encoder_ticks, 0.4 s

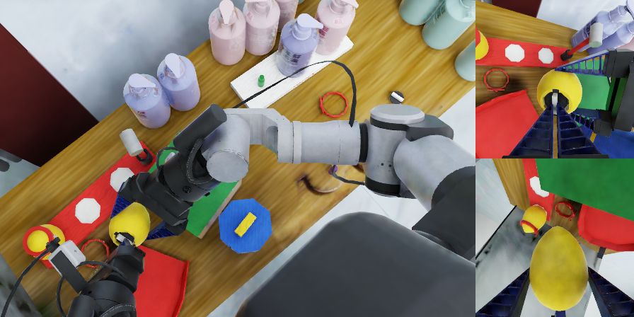R joints -35 -23 43 -85 -70 45 6, 362 104 185, 19 75 -63, -87 -17 -47, 76. L joints 3 21 -8 -132 29 78 63, 339 132 218, 52 -36 -77, -4 -92 40, 7. Camera 173 -1 1135, 15 -14 -98, -68 -73 0
1653,1783,2532,1076,1248,2555,2111,76,2082,2285,1951,545,2379,2938,2766,7

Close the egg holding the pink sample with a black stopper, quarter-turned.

1653,1784,2533,1076,1247,2554,2112,61,2073,2298,1932,560,2374,2920,2748,0
